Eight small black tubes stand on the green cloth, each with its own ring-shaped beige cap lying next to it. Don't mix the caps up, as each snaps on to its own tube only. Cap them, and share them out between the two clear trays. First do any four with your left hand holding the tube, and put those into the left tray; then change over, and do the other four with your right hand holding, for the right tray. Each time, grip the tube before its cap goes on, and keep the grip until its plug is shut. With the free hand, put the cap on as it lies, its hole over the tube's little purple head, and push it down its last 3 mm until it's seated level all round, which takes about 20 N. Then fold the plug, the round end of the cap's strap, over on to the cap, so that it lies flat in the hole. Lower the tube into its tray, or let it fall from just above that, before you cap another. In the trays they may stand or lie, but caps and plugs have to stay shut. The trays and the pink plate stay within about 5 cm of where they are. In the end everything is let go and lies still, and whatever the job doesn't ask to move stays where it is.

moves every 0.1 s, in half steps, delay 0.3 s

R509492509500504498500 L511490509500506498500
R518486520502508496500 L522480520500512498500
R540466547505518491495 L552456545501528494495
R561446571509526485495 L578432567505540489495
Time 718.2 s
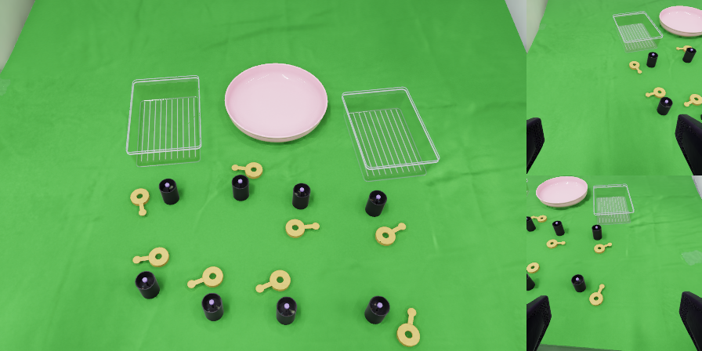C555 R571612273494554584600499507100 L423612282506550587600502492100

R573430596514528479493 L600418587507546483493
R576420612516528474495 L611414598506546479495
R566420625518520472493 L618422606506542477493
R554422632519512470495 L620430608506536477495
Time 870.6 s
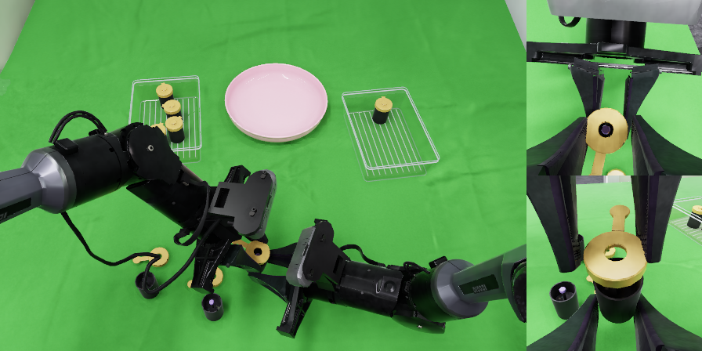C555 R500652319414536535535494593026 L503640316558581492475509404032

L504508502
L502514504
L501520506
L499520506
L498520504
R494480503505500508490 L484540501499498506490
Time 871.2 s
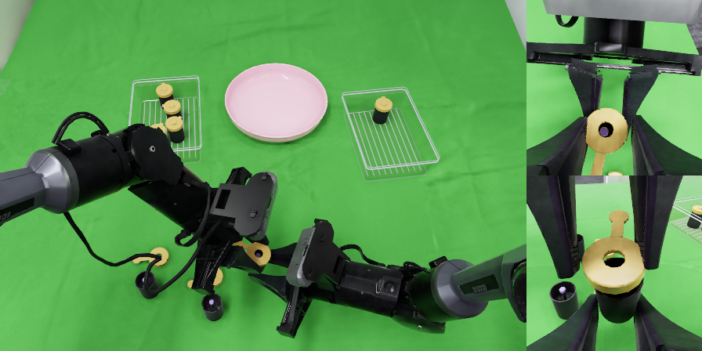C555 R500652319414536535535494593026 L503640316558581491474508404032

R489458507509500515490 L472560499495500514490
R485436507514498523490 L461576491492502519490
R479416510519498528490 L453588486490502523490
R481420510517498529490 L457582486490502523490
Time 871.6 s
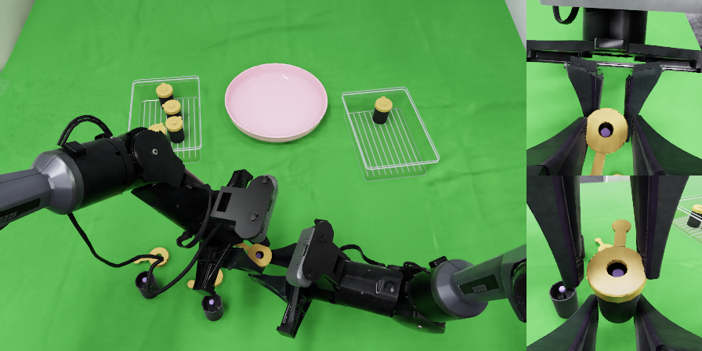C555 R500653319414537535535494593026 L503643317558581491474509404032

R481422510517498529490 L461574486490502521490
R481422510517498529490 L463572485492502519490
R481420510517498529490 L460572484492502519490
R487442507512498519490 L475546488495502512490
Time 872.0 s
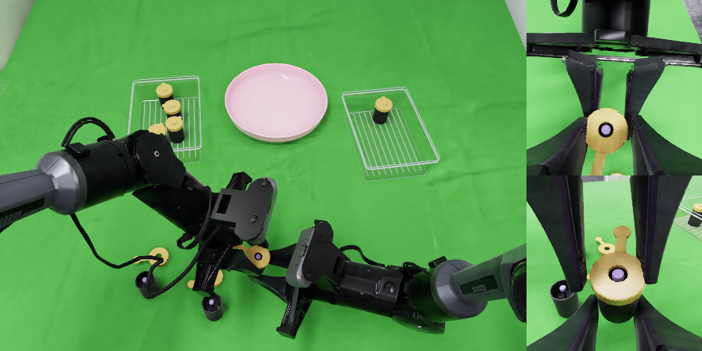C555 R500653319414537535535494593026 L503644317558581491473508404032

R490466505507498511490 L489522493497500506490
R496486500503500506490 L498504496500498502490
R502502498500500500490 L504486500502498496490
L502490502502498498516
L500492502502498498516
L496490502502498498513
R502504500 L492490505
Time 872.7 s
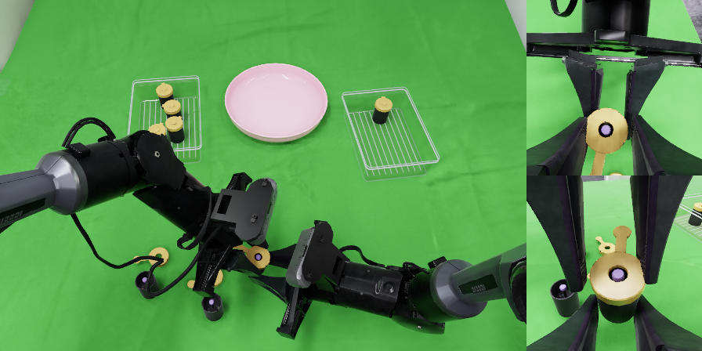C555 R500653318414537535535494593026 L503644317557581491473508404032

R502506498 L475490510
R502506498 L457492516
R502506498 L444498521500498500494
R502504500 L438508522500498502494
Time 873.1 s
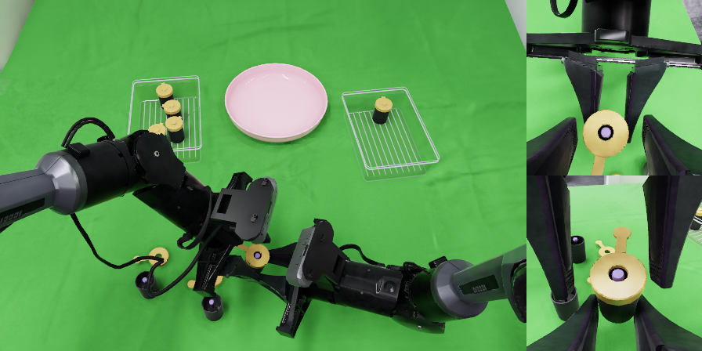C555 R499652319413536535535494593026 L503644317558581491474508404049

R502504500 L443514517500498502485
R502504500 L449516513500500500488
R502504498 L467510507500500500474
L480506502500500500479
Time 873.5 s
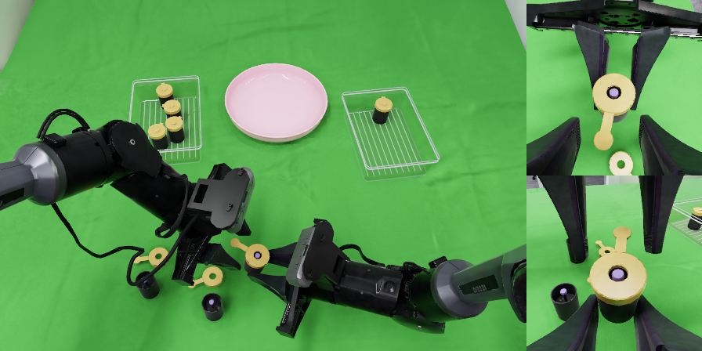C555 R499652319413536535535494593026 L496644321558581492474509404040

L488504499498498500479
L491504495498498500488
L493504495
L493504495
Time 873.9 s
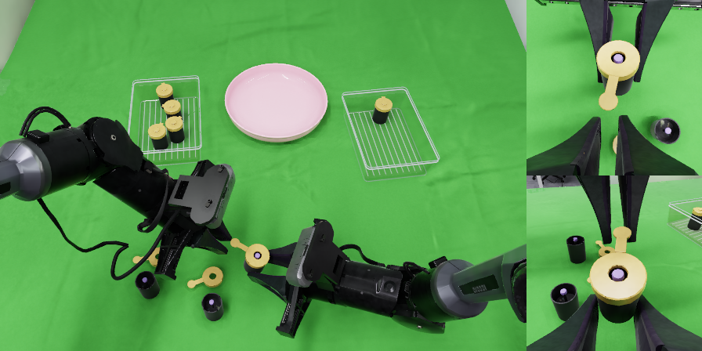C555 R499652319413536535535494593026 L491645323558581492474510404006

L494502499
L496498500
hold
hold
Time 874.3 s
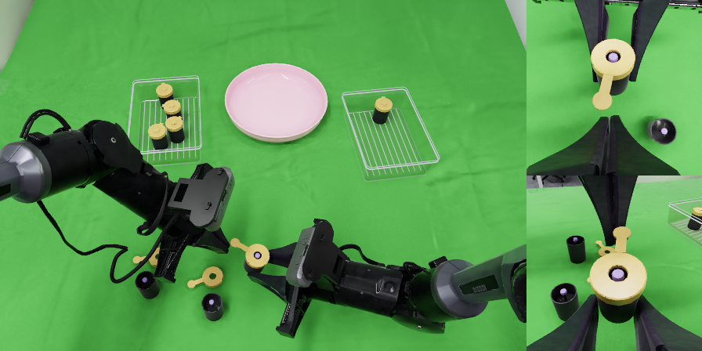C555 R499652319413536535535494593026 L491646322558581491474508404000

hold
hold
hold
L506498499
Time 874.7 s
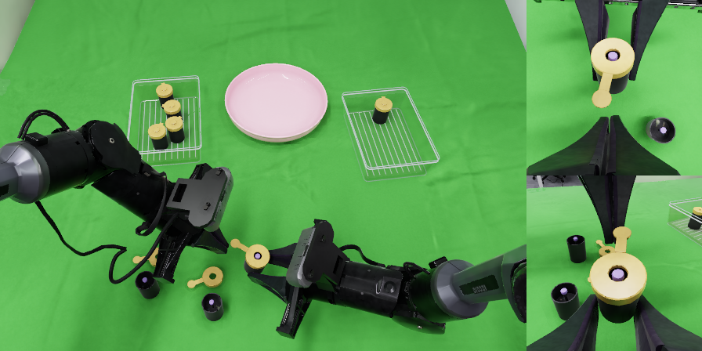C555 R499652318413536535535494593026 L490646322558581492474508404000

L510494499
L516484499
L520474496
L526466494
L525462492
L529466487
L533470485
L537478485
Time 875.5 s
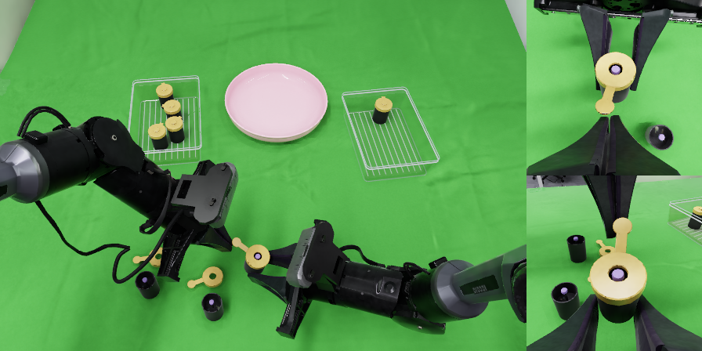C555 R499652318413536535535494593026 L493643321559581492476508403000

L541486484
L543494488
L543500492
L532512499
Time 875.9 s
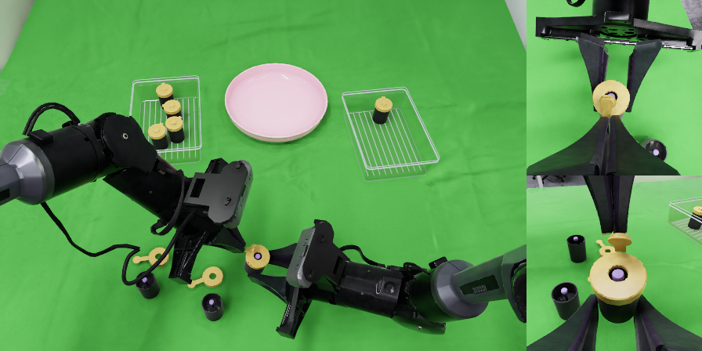C555 R499652318413536535535494593026 L497639319559581492476508403000

L521526506
L511532511
L505536508
L502514504
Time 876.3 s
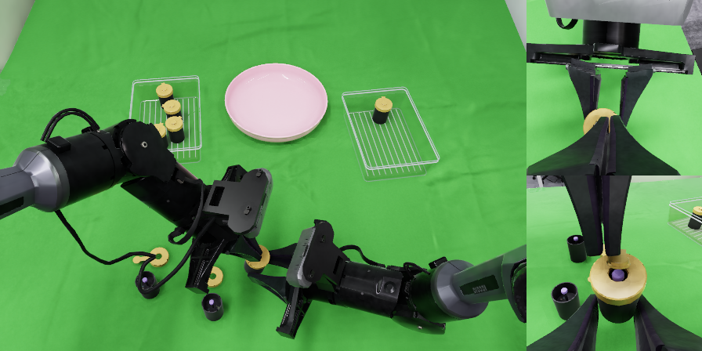C555 R499652318413536535535494593026 L502639316558581491474508404000

L500494502
R498496502 L484474503
R498496502 L469456509
L461454510
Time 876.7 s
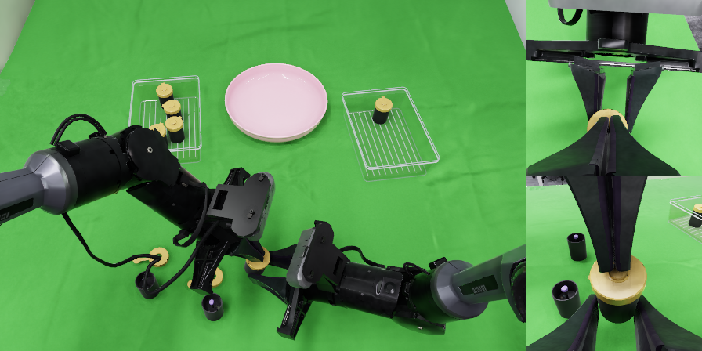C555 R500653318414537535535494593026 L503641317559580492475509404000

L461462512
L477478508
L488490505
L496494504
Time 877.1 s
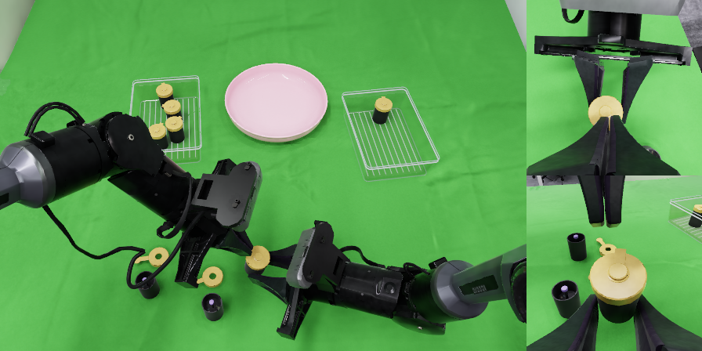C555 R500653318414537535535494593026 L498636317559581491475508404000

L500496504
L500496504
L500496504
L500496504
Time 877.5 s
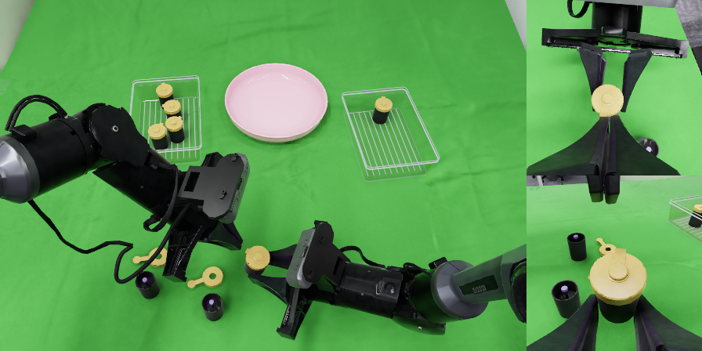C555 R500653318414537535535494593026 L496634318559581492476508403000

L502496504
hold
hold
hold
hold
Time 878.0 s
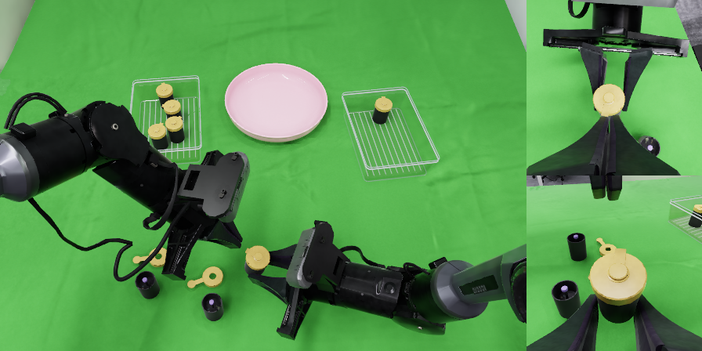C555 R500653318414537535535494593026 L496634318558581492475509403000

R508500517502506498490 L494506503500496504514
R515502533502512496490 L488512505501492506506
R539506571503528490490 L477526512499482512500
R564510605503542484490 L466536519500474518500
R590510628500556480490 L450550529502462524506
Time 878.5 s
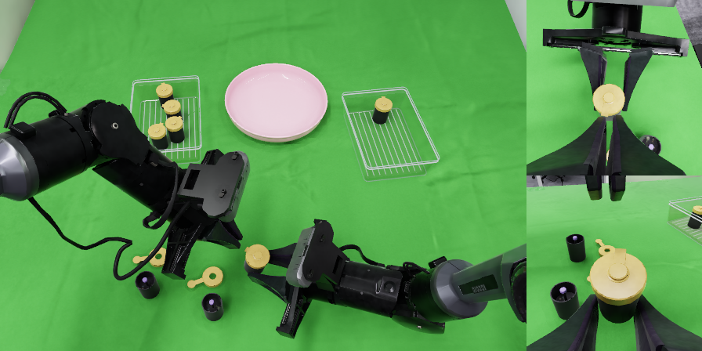C555 R499652319414536535536494593026 L495634318558581492475509404005

R607506635498562480490 L437558536505454528506
R620502628494564482490 L429556541509448527507
R629500621491566485490 L428554543510444525505
R640500608487566489490 L428546545514444521508
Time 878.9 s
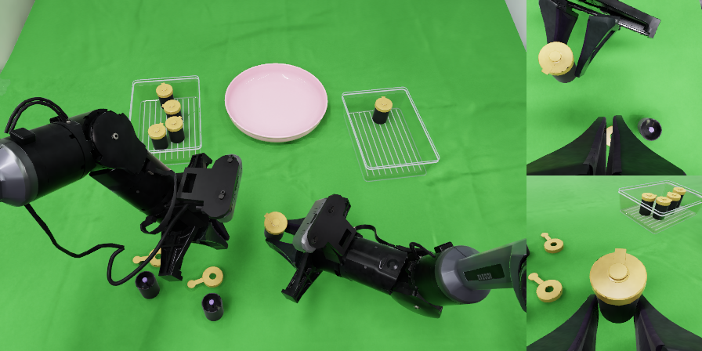C555 R507653332424541551551490585026 L491638320551586498484506401004

R648498599483568491490 L428542547518444518506
R656498582478570498490 L434532546523446512508
R659496570474572502490 L438526546527448506506
R642496561471564509490 L451518539528452495509
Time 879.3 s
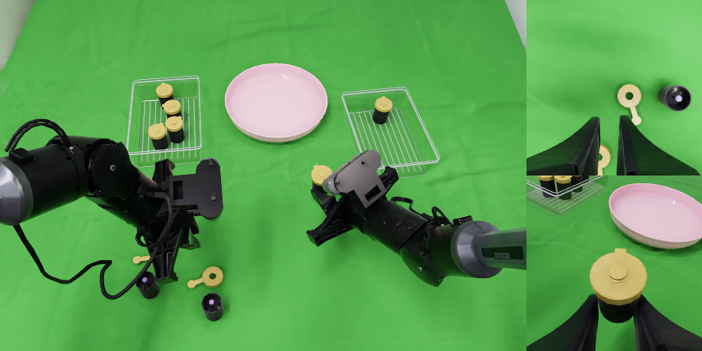C555 R526653353450548572577487562026 L480647326535593514511510401013

R622498557469556513490 L461512534529456489506
R577502573473538511490 L478508524526464482509
R540516589475524508490 L489504517524470476506
R513532599476510504490 L506502503519476468509
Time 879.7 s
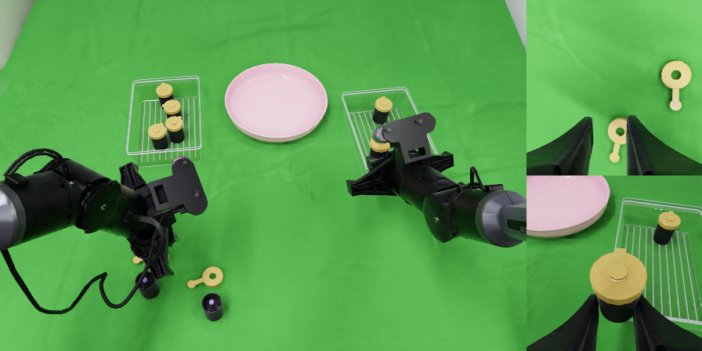C555 R553652368483559579597494525026 L468652333521591536540525412026

R501538600478504500490 L517500490515480463506
R502550584482504498490 L530502473506486457509
R504558570484504497490 L539504460498492454506
R506568548488502497490 L538504452492496457507
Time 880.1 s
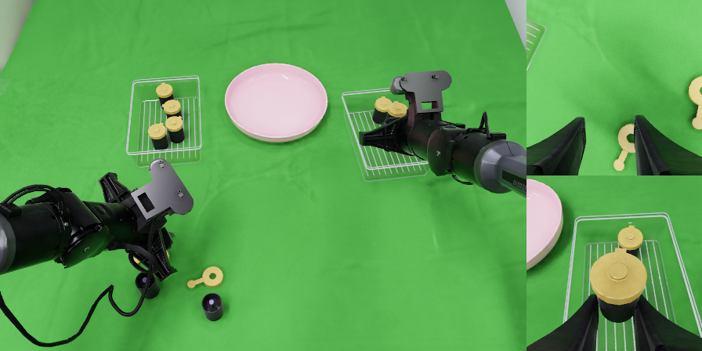C555 R560652385490566574599501512026 L465654335523584550558530424037

R505574532490500497490 L539504444488500459505
R506562518494500497490 L534504451487502469500
R507548509 L526504459490502477500
R506528503 L516502474493502485500
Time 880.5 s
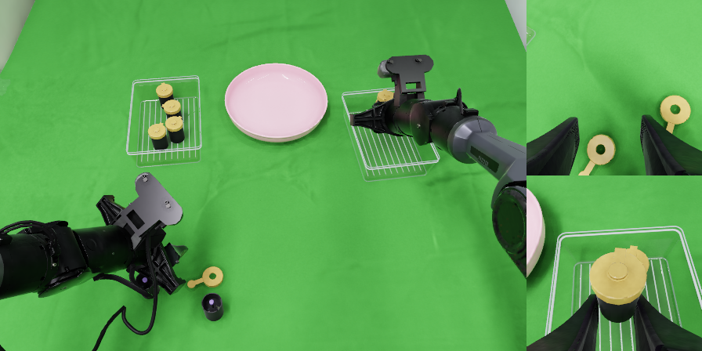C555 R559659397492570571599501510026 L469655331535578553568518429046

R506512503 L511500483495502490500
R506504503500502500516 L507498489497502494500
R506502503500500500516 L505500489
R506504501500500500510 L505500491
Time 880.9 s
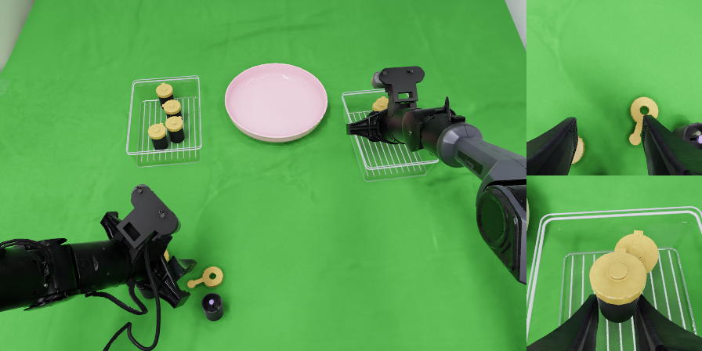C555 R559668399492572568599501511026 L473655325544575548569505428048

R506506499 L505500491
R506506499 L503500494
R504506500 L502500496
R502504500
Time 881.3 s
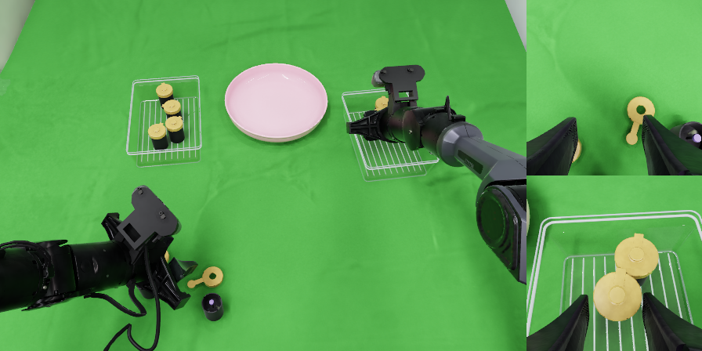C555 R559667399492572569599501511041 L473655325545575548569505427048

hold
hold
hold
hold
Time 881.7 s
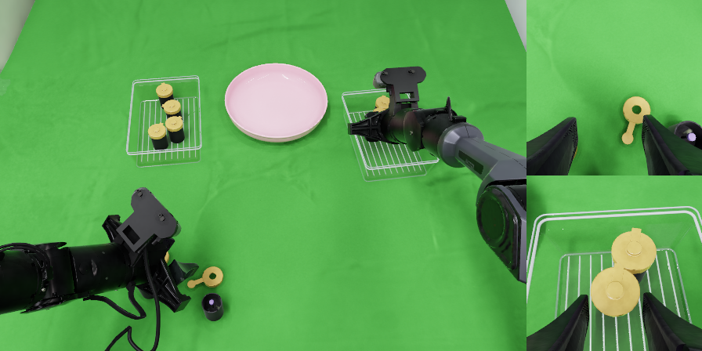C555 R560668399492572569599501510041 L473655324547575547568504427048

R501488494
R501478488
R503458466
R503440447
R503436423506500501500
R504440407512500503500
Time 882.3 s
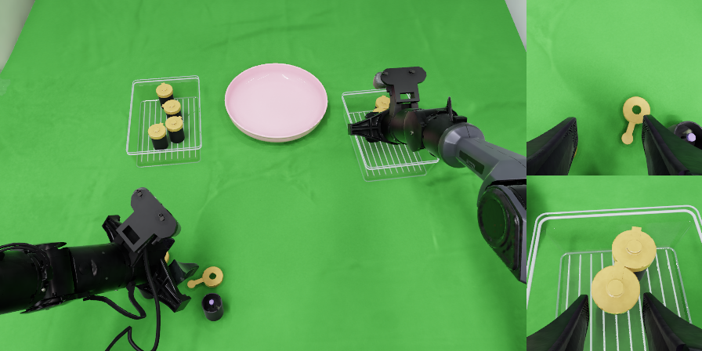C555 R560668399492572568599501510041 L473655324547575547569503427048

R502454389514498503508
R499464380516496501508
R470478386516488499506
R438488397516482497500
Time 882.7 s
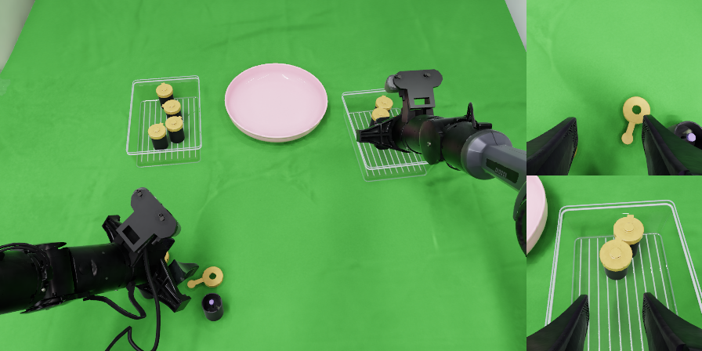C555 R561658385492570571599501510043 L473655324547575547569503427048

R391498409516470497500
R360506414516458497500
R351508411514454499500
R351508405514452501500
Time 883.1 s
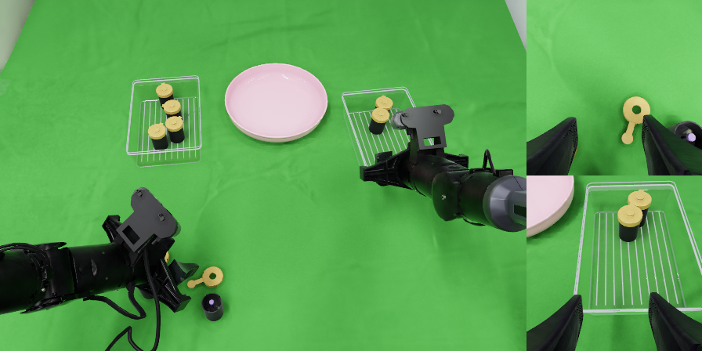C555 R559655369489565575599500514050 L473655324547575547569503427048

R358504392514450503500
R363502384512448505500
R372500371511448507500
R379500362509448509500
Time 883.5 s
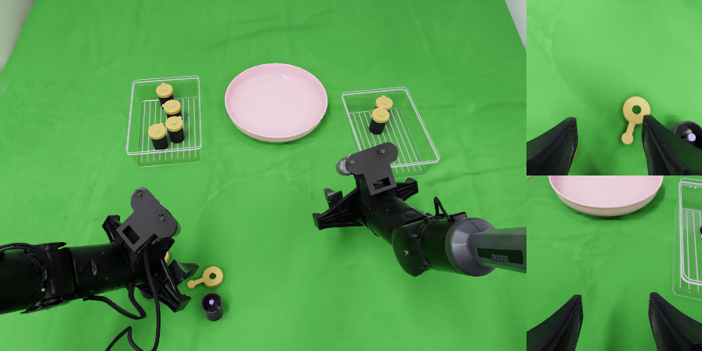C555 R533657353469559575592497540050 L473655324547575547569503427048

R390496353507448511505
R400494346507448511505
R414496351505452514500
R425502360503454514500
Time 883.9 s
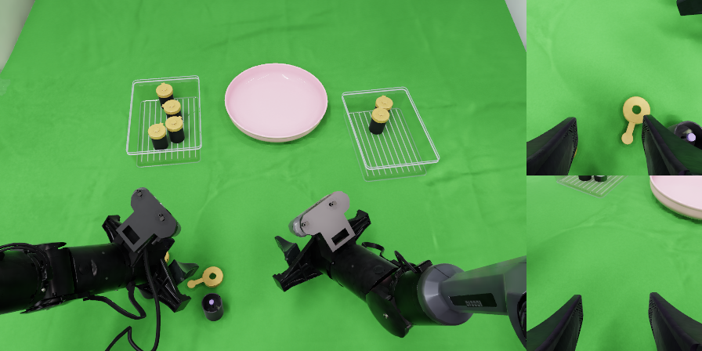C555 R512658333447554566577496564051 L473655324547575547569503427048

R441522399501466510500
R450546434499476506500
R469554465496486502500
R478546482496492500500
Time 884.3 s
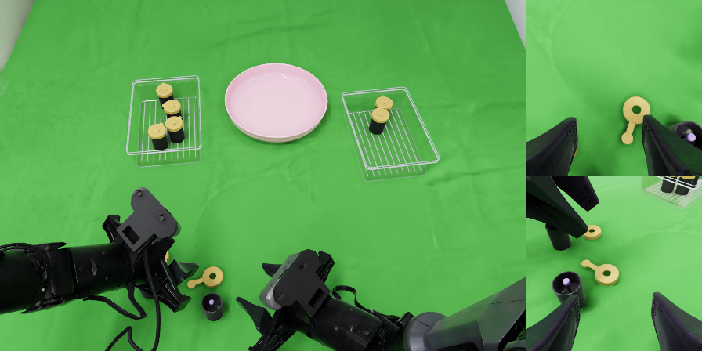C555 R498657312429546552558497581055 L473655324547575547569503427048

R485524491
R489510491
R493502491
R493502491
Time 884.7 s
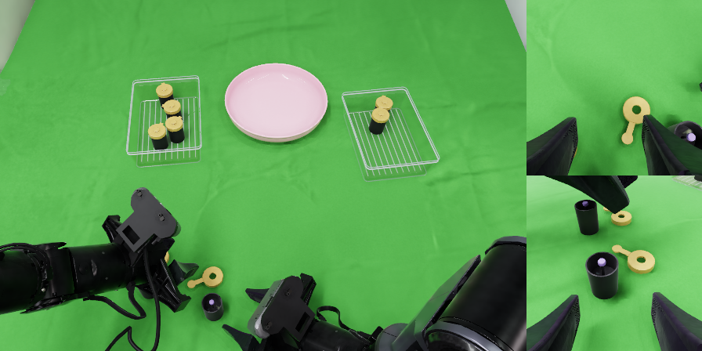C555 R493665307425546547553500585055 L473655324547575547569503427048

R495502492
R495502494
R498500496
hold
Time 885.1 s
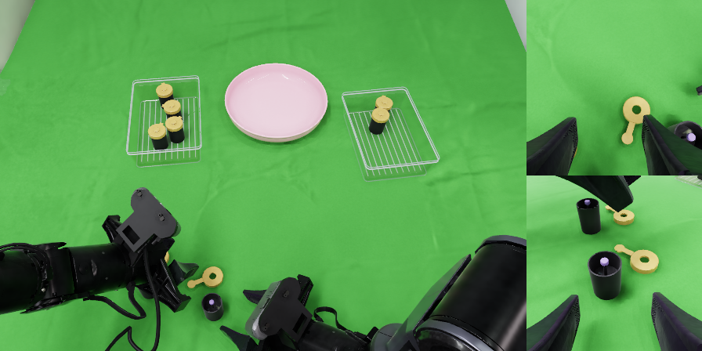C555 R492666307424546546552500585055 L473655324547575547569503427048

hold
hold
hold
R492504503
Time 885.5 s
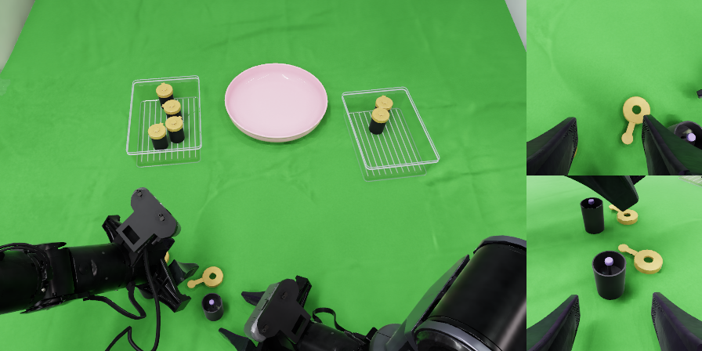C555 R492666306424546545551500586055 L473655324547575547569503427048

R484508505
R471520513500500500495
R463530517500502500495
R467536517498502498494
R475538514
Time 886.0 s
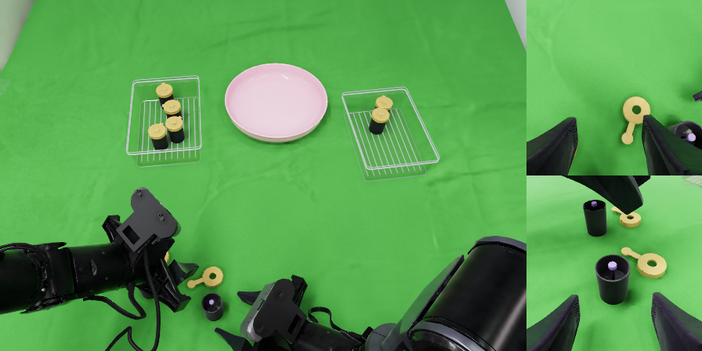C555 R490666306423545545550500587054 L473655324547575547569503427048

R487532509
R497528506
R503516506498504496495
R505510506498504496495
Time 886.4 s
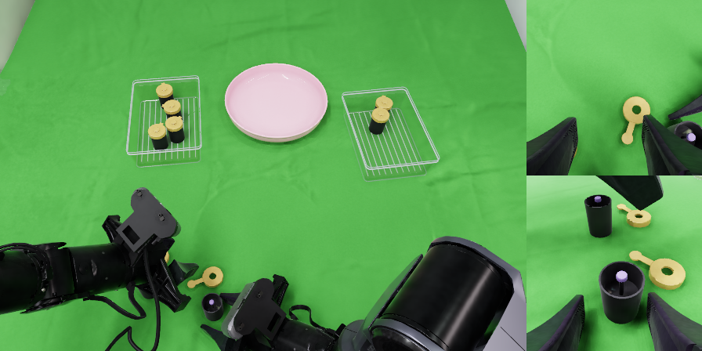C555 R484671308422545544549500587047 L473655324547575547569503427048

R506512501498502496468
R506512501498502496470
R508512501498502496484
R508512501498502496487
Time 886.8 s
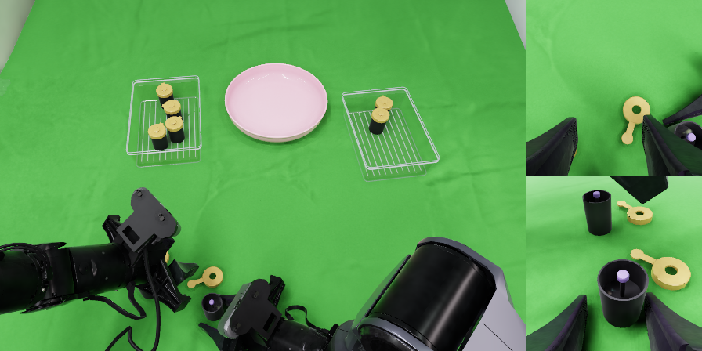C555 R483673309422545544549500587036 L473655324547575547569503427048

R508496499498502496488 L508500495500502500500
R508478499498502496488 L515500491500506500500
R516442499 L525508486500510500500
R522406498500502502490 L535516483498514498500
R533398515507496507490 L541530484496516500500
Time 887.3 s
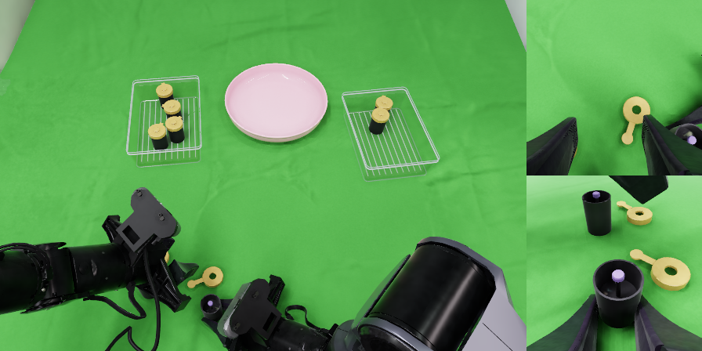C555 R483673309423546544549500587026 L474655324547575547569503427048

R545408532513490509490 L541544488494516501500
R562434545515482511490 L536548499496512500500
R573454548517474511490 L529546509498510500500
R561470533513476509490 L521534514500506500500
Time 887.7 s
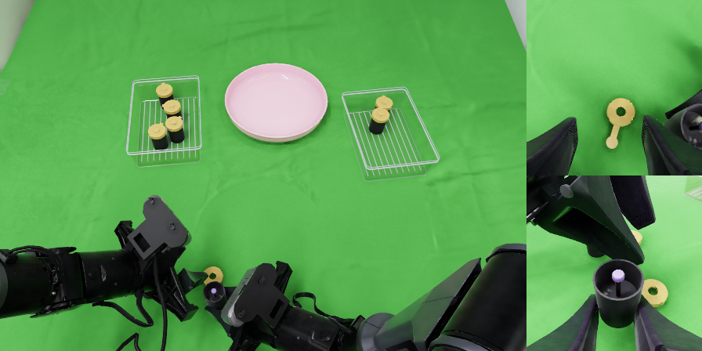C555 R486660310422545545549498587026 L478658321550575543564502423048

R546474516511478509490 L517524512
R520478504507486507490 L513512511
R506480501505492508490 L511506507
R498484500503496506490 L511502505
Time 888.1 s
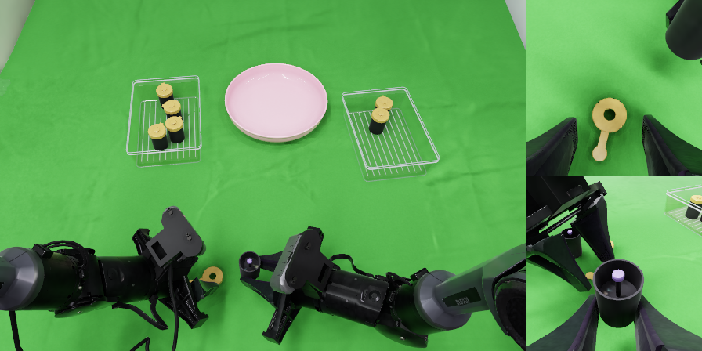C555 R498655318417540539540493592026 L481665321551577539560501420048

R498484502501500506490 L509502505
R498484502501500506490 L509502505
R498484502503500506490 L509502505
R498486502 L508502503
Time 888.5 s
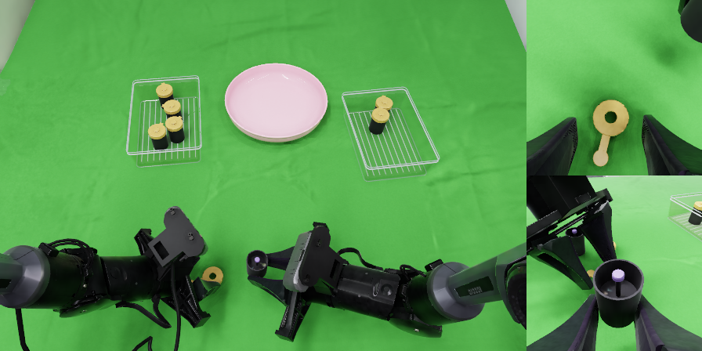C555 R499654318415538536535492593026 L481666322551577539560501420048

R498488502 L506502499
R500492502
R500494502
R500496502
